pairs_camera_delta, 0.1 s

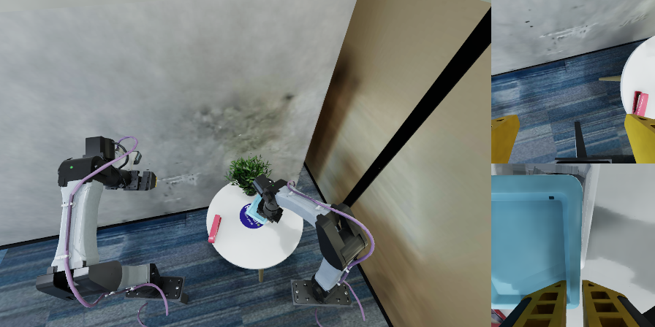R 95 231 863, -4 58 81, 84 46 -29, 10. L -382 66 709, 4 21 98, 100 -1 -4, 93. Camera 884, -2 -64 -77

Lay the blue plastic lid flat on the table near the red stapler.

R: position x=-30 y=+24 z=-16 rotation rx=+1.5 ry=-8.1 rz=-8.7 grip=-8 | L: position x=+0 y=+0 z=+0
